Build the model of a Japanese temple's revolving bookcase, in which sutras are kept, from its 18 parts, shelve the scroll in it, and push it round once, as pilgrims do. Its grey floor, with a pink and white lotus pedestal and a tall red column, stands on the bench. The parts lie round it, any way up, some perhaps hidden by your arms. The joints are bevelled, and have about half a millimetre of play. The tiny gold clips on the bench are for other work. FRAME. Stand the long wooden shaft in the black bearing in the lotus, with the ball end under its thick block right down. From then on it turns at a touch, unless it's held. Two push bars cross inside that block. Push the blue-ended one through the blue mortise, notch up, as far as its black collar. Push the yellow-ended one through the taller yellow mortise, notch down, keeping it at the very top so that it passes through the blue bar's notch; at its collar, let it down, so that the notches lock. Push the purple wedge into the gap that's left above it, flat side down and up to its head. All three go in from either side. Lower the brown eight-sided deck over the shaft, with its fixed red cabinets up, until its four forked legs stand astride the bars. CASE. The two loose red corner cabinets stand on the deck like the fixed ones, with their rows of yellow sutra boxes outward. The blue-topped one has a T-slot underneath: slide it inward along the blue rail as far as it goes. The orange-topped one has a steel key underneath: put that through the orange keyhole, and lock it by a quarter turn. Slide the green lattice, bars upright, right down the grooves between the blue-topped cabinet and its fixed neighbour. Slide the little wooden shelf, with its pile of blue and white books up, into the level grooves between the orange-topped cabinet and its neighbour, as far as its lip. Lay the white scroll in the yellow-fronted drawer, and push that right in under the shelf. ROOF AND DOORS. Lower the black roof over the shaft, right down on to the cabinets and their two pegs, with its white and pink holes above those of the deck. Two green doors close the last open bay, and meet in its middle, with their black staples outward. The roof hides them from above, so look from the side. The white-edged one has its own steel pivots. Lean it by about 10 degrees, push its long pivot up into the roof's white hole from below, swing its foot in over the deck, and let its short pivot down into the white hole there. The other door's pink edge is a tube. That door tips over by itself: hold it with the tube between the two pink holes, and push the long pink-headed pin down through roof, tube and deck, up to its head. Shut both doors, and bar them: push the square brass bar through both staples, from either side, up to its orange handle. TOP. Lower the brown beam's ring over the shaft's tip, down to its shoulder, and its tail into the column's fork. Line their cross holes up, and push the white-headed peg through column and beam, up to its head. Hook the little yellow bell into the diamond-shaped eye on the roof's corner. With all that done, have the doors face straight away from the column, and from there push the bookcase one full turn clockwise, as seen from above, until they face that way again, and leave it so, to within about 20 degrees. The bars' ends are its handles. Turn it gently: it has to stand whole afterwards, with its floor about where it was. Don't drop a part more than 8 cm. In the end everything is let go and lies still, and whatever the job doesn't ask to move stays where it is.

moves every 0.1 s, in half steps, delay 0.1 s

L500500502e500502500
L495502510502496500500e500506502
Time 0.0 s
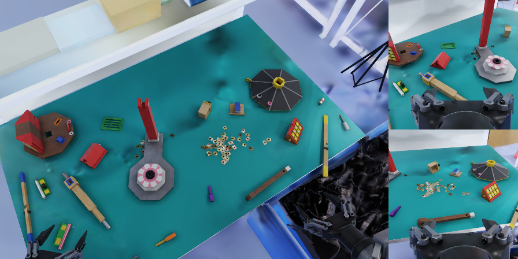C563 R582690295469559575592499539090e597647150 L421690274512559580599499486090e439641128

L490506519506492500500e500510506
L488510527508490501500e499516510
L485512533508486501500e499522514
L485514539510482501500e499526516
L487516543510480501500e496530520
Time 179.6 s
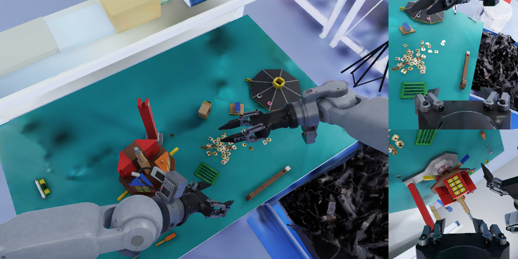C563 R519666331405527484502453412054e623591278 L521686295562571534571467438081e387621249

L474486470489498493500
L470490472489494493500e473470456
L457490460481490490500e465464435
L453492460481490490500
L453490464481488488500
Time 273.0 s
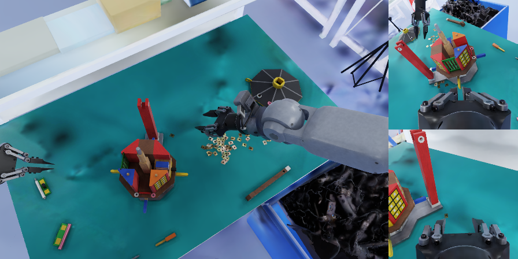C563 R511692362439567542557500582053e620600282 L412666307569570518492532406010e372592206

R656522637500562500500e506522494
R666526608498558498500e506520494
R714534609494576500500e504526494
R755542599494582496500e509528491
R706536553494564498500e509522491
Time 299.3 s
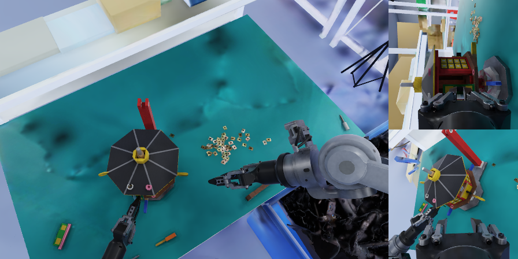C563 R515662299430571510567560544047e641581247 L463693295528517595500598483013e435654137

L500492504
Le510506501
Le510504499
hold
hold
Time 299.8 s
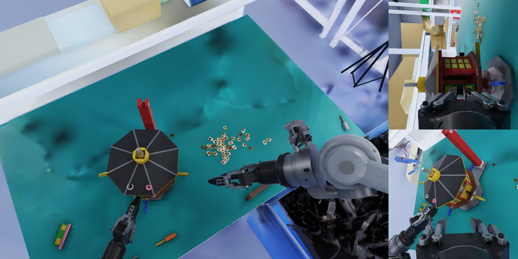C563 R515662299430571510567560544047e641581247 L463691295528514595500599485013e436654137

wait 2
L502502502506500500490
L502502502512498501490
L502504504514498499490
L502502504514500499490
L502502504514500499490
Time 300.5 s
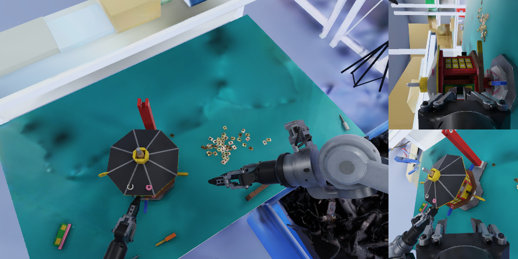C563 R515662299430571510567560544047e641581247 L463691296527507596499600493013e438656138

L502504504514500499490
L502504504508500499490
hold
hold
hold
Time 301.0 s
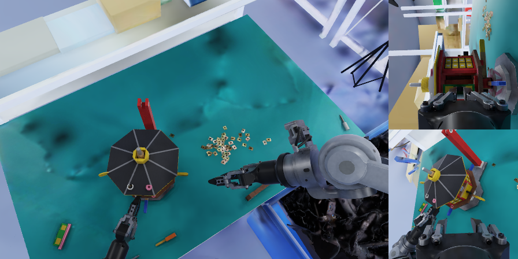C563 R515662299430571510567560544047e641581247 L463692297527500596500600500013e438659140

hold
L500502500
L500504502498498500490
L500508500
L502506500
L502506500
hold
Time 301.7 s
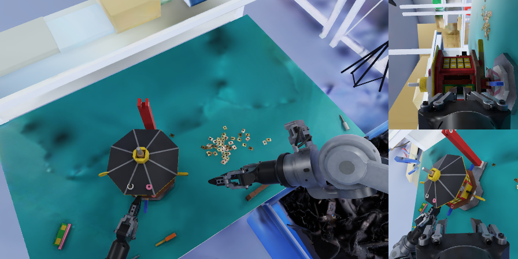C563 R515662299430571510567560544047e641581247 L463693297526500597500600500013e439659140

hold
hold
L500502500500500500514
L500500500500500500507
L500500500500500500505
hold
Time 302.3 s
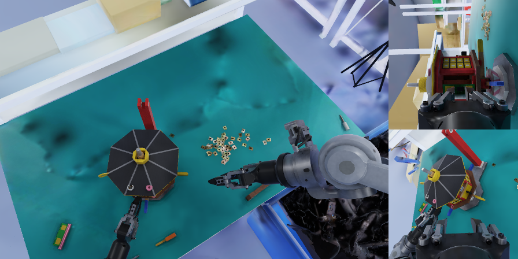C563 R515662299430571510567560544047e641581247 L464693297526500597500600500020e439659140

hold
hold
L497500488
L494500475
L491502467
L490500469
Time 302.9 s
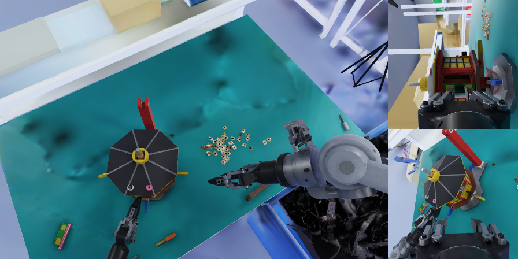C563 R515662299430571510567560544047e641581247 L463693294526500597500600500020e439657139

L492500475
L494500479
L495500484
L495500486
L495500486
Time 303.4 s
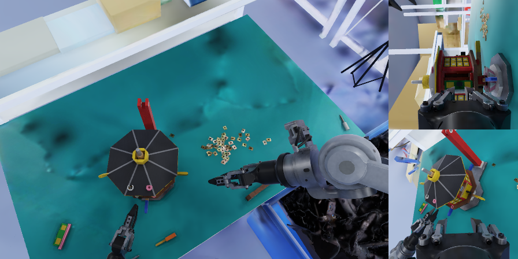C563 R515662299430571510567560544047e641581247 L461693289526500597500600500020e438653135

L495500486
L497500488e507492493
L497500490e507494493
L496498494
hold
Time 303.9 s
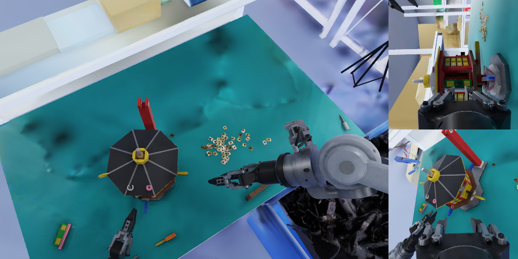C563 R515662299430571510567560544047e641581247 L461693286526500597500600500020e439651134

hold
hold
hold
L484494475496498502540
L468486451492498503540
L464486445490498503540
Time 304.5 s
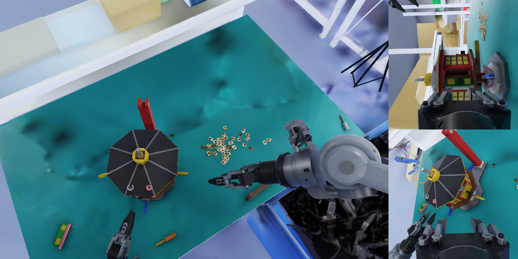C563 R515662299430571510567560544047e641581247 L459693283525502597499600498039e439647131

L460486453479498506530
L455490456469496512519
L449484460467496513509
L447484464467494513500
L442488469467494515500
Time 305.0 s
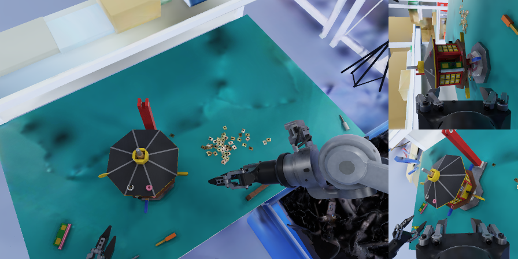C563 R515662299430571510567560544047e641581247 L447691271521526594492596475078e435626123

L440490473467496513500e471422492
L438492477467496513500e464432499
L437494481467496515500
L435496485467496515500
L435496489467496513500
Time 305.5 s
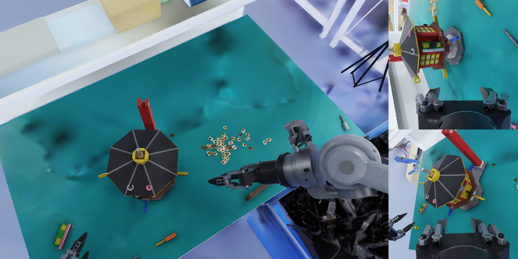C563 R515662299430571510567560544047e641581247 L431691265511556582484582445078e429610121

L434500493469496514500
L436502495469496516500
L438506499467496515500
L441504505467496513500
L443508510469496514500
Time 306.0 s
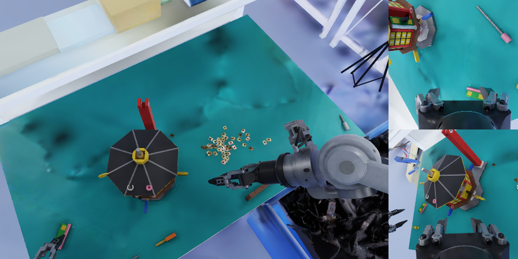C563 R515662299430571510567560544047e641581247 L415693261500580560480559422078e413608129

L445512512469496516500
L451516512469496514500
L457518515467496513500
L463524517467494513500e399484632
L468526522467496513500
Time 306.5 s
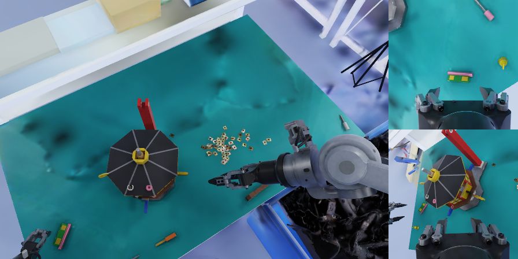C563 R515662299430571510567560544047e641581247 L403698263488593533478530407078e389609152

L476532520465496513500
L482536521465494513500
L496534522477496508500
L503530518488498505500
L505526510494500504500
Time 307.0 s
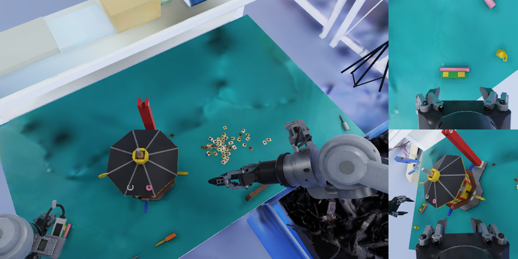C563 R515662299430571510567560544047e641581247 L400705268478597509481504402078e373602187

L503522508494500502500
L504518506
L501512508496498502500
L502512504
L502512504
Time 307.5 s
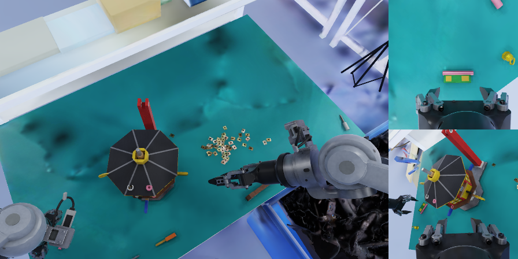C563 R515662299430571510567560544047e641581247 L401710270476597505481500402078e372600198

L502512502496500502500
L504510502
L502508502
L500504498
hold
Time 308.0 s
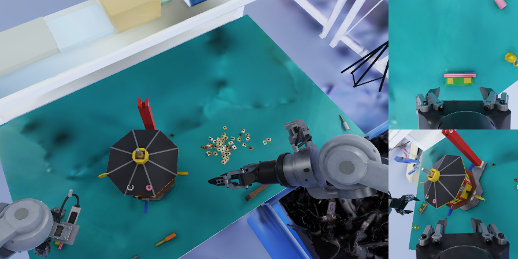C563 R515662299430571510567560544047e641581247 L401712271476597503481499402078e371599203

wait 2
L496524498
L492548499
L488556495
L488552495
L490540497
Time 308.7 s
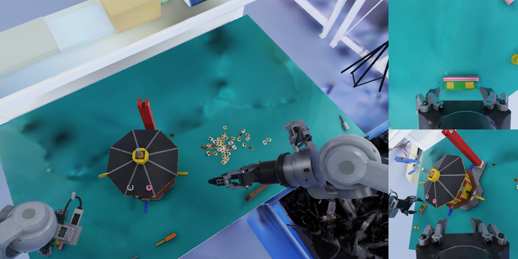C563 R515662299430571510567560544047e641581247 L400720272476597504481499402078e372600207

L492528497
L496516500
L498510498
L498504500500500500460
L498502500500500500460
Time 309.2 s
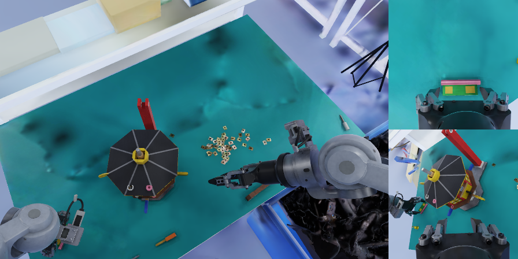C563 R515662299430571510567560544047e641581247 L399725271476597503481498402074e372600210

L500500500500500500460
L500500500500500500460
L500500500500500500460
L500500500500500500460
L500490500
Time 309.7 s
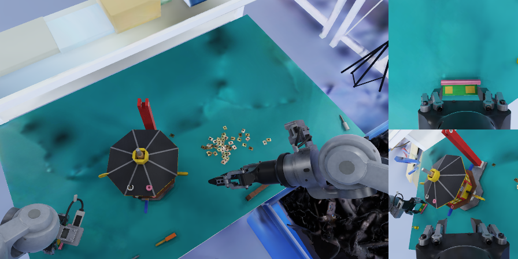C563 R515662299430571510567560544047e641581247 L399725271476597503481498402064e372600209

L500478500
L500448502
L502424504
L503446508
L503478508
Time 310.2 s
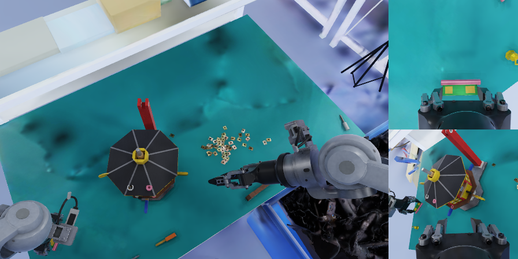C563 R515662299430571510567560544047e641581247 L399715271475597502481498402064e371600204

L500496502
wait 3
L526482500493494487490
L552468500486488473490
L557456511486486469490
L555456510486484471490
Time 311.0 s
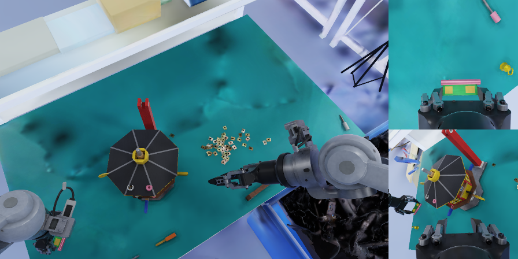C563 R515662299430571510567560544047e641580247 L406710270489599495486493401064e371599203

Re494480502 L558458509486484471490
Re492476501 L560460507486486469490
L558460507486486469490
L558458507484486471490
L532476507491492483490
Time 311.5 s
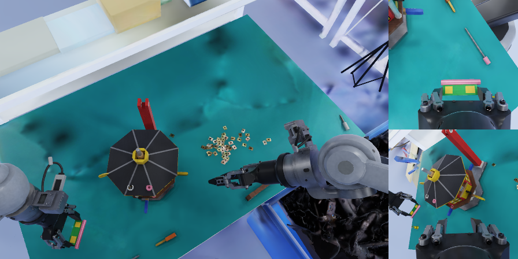C563 R515662299430571510567559545047e640578247 L423700270518596481495482402064e372598206

Re492476501 L532476507491490483490
Re490472501 L552466500486486473490
L532478503491492481490
R477504482507492513479 L532480503491492483490
R453506464514486523479 L552468498486488475490
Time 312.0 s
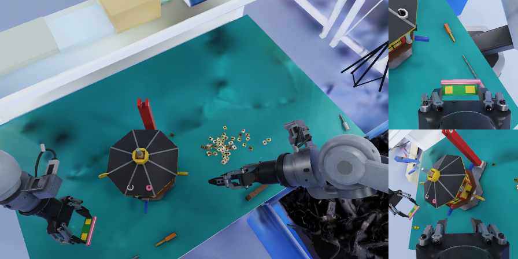C563 R514662299429569511566560546044e639576248 L433693270537589475500474404064e372597209

R467510465507490517485e497504512 L534478501489492483490
R465508463507488517500e492500519 L532478503489490481490
R453508462514482523500 L554466500486486473490
R467510463507486517500 L534480501491492483490
R465510463507488515500 L534480501489492481490e503490514
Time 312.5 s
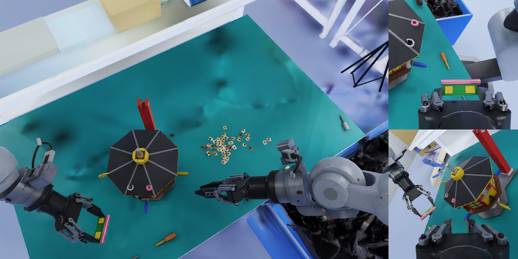C563 R504664292417554509548565559026e639580252 L444685270557577471502463407064e372597212

R451506460514484523500 L552466500486488473490e503490516
R465510461507486517500 L530480502491492483490
R467512463507486515500 L534480501491492483490
R453506462514482523500 L552468502486486475490
R469510465507486515500 L536480501489490483490
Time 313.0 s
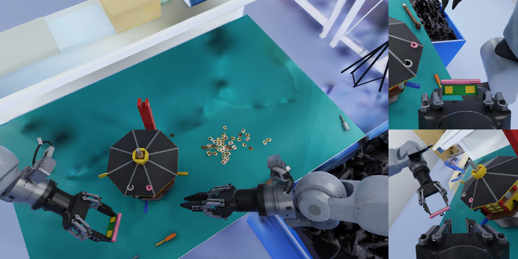C563 R494665284408539504530565570026e635584261 L455678270573562470502454411064e372597214

R472512470505488512500 L530484500491492485490
R466504469511486517500 L538476501490492479490
R467510465509486517500 L536480499489492481490
R482508478505492510500 L520492502495494490490
R485506481506492506500 L518492501495496492490
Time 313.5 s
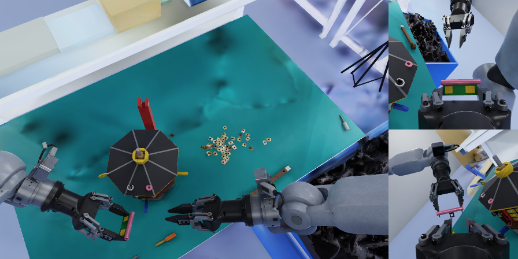C563 R486666278403526497515562577026e628589272 L464672270583547471500447415064e372598216

R483502481505492508500 L520488500495496490490
R482504478505490508500 L520490500495496492490
R487506481504492506500 L516492499495496492490
R489502485504494506500 L514492499496496494490
R491502485504494504500 L512494501496496496490
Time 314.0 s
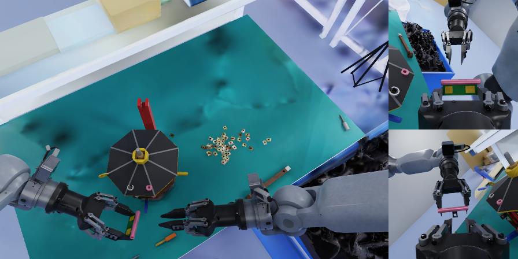C563 R482667275402519494507560580026e624593277 L468670271588539472499444417064e373598216

R491502485504494504500 L512494501496498494490
R491502485504494504500 L510496499496498494490
R493504485504492504500 L510496499496498496490
R495502488504494504500 L508496501
R499502492 L504500500
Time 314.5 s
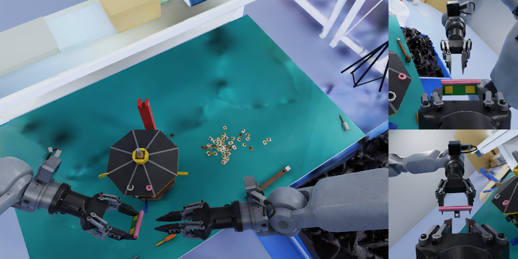C563 R480667273402516492503558581026e621596280 L471668271590535473498442419064e373599217

R501500492
R500500494
R500500494
R502500494
hold
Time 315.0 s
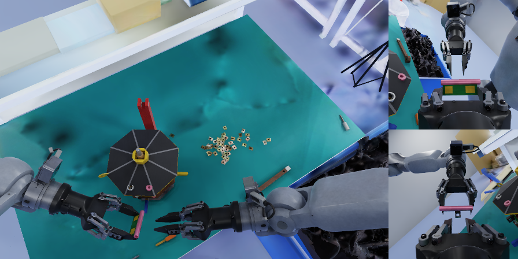C563 R479667272402515491501558582026e621596281 L471668271590535473498442419064e373599217

hold
hold
hold
R478504496498498496500
R462506497498496494500
R468502497
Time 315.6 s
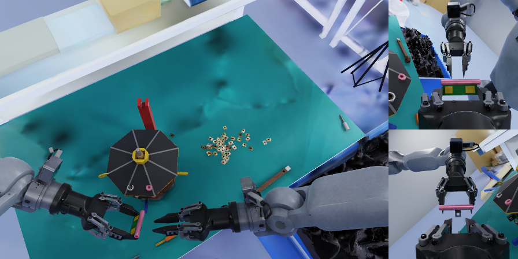C563 R477668272402517490501558581026e619595282 L471668271590535473498442419064e373599217

R476504502
R476506500500500498500
R476504500
R482504501498498498500
R486504503
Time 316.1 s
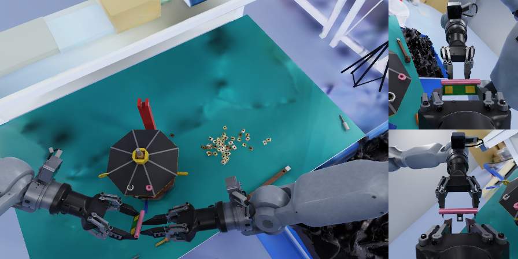C563 R471669271403519488501558581026e613596287 L471668271590535473498442419064e373599217

R492502503
R492504501
R490504501
R488502501
R492502503
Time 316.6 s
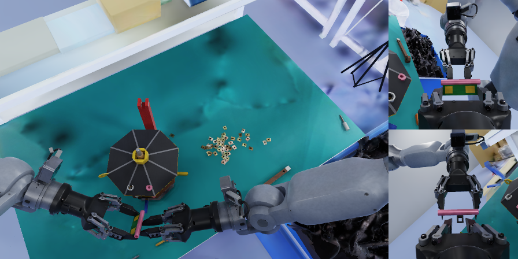C563 R468669270403519487500558581026e610596289 L471668271590535473498442419064e373599217

R494502504
R494502504
R496502504500502500473
R498502504500502500473
R500502504500500500482
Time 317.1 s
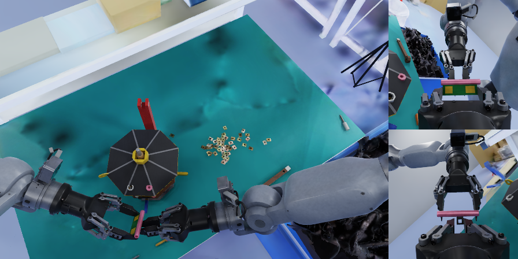C563 R467669271403519487501558581015e609597290 L471668271590535473498441419064e373599217

R500500502500500500487
R500500500500500500487
R500500500500500500487
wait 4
L500500500500500500514
L500500500500500500510
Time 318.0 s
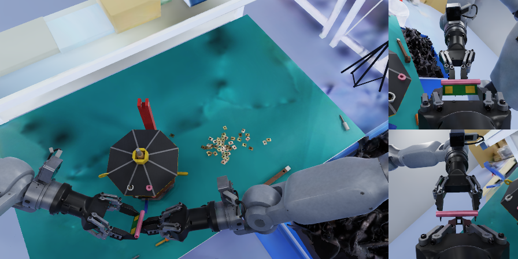C563 R467670271403519487501558581013e609597290 L471668271590535473498441419065e373599217

L500500500500500500508
hold
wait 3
L482492505
L463486509
L471490512
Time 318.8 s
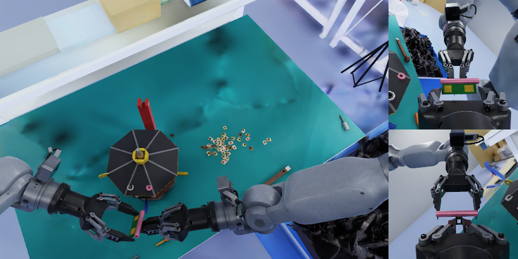C563 R467669271403519487501558581013e609597290 L469667271590534472498441419073e373599217

L475490512
L473488510
L469488512
L475490510
L481492509
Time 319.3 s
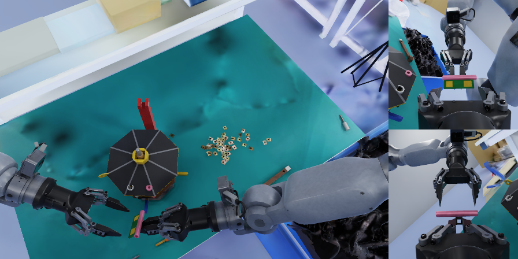C563 R467669271403519487501558581013e609597290 L462665273590534473498441419073e372598215

L483494507
L486494505
L488494505
L488494505
L488494505
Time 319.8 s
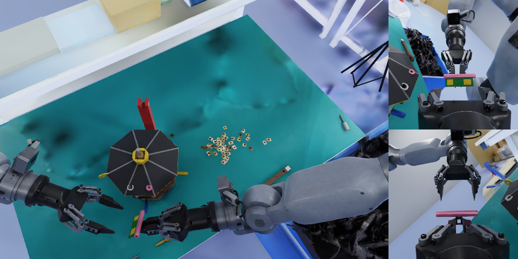C563 R467669271403519487501558581013e609597290 L459664274590535473498441419073e372598215

L490494503
L494496502
hold
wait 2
L496508496502498502500e499502490
L487536481501494508500e496506470
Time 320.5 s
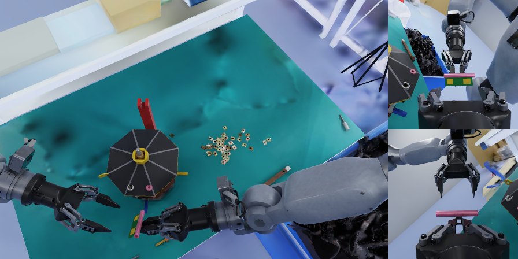C563 R467669271403519487501558581013e609597290 L457663274590535473499442419073e372598213

L477570462505492518500e494510443
L467600441506488527500e497514417
L462614425510486531500e500514396
L459622412511486535500e508512380
L459616412515486537500e518508371
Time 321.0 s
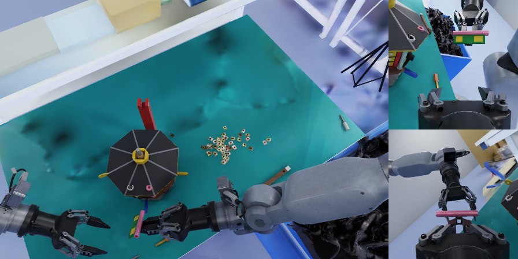C563 R467669271403519487501558581013e609597290 L448686263581556485519450416073e372601195

L461604415519486538500e531506366
L468586425523486536500e541502365
L473566436525488536500e550496374
L478546450523490534500e557492386
L485526465524492528500e556490402
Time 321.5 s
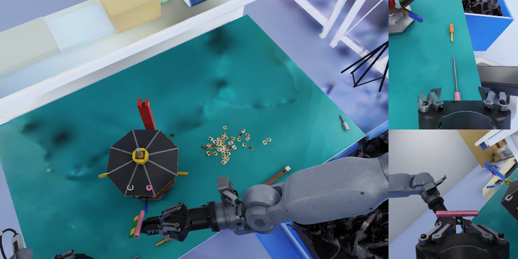C563 R467669271403519487501558581013e609597290 L435710245556583508543479412073e381601163

L490510479522494524500e553490420
L493502485517494517500e543490441
L500498494509496511500e527494468
L504498496e509498489
L506498498
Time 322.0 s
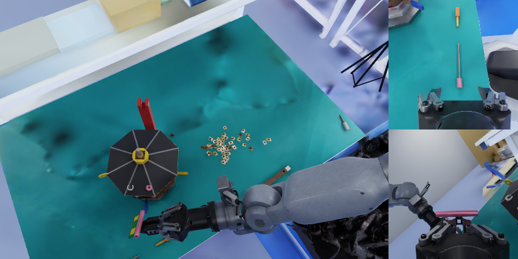C563 R467669271403519487501558581013e609597290 L432713242540589523550500413073e391599147

hold
hold
hold
L508522505500500498460
L515544509500500500460
L517552507500502500463
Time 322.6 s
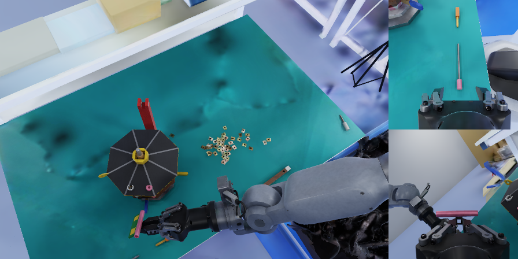C563 R467669271403519487501558581013e609597290 L433716242540589523550500413054e390600149

L520548506498502498483
L514536505498500500493
L510524505
L506514502
L502508502
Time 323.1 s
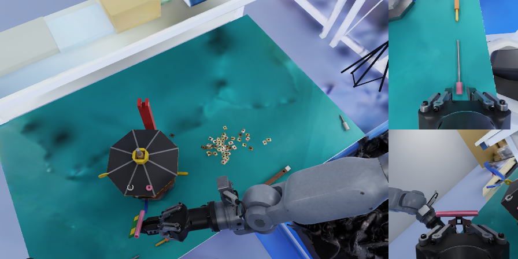C563 R467669271403519487501558581013e609597290 L436725244540589523549500413027e384602158

L500502502500500498473
L500502500500500498474
L500502498500500500483
L500500498500500500490
L500500500500500500490
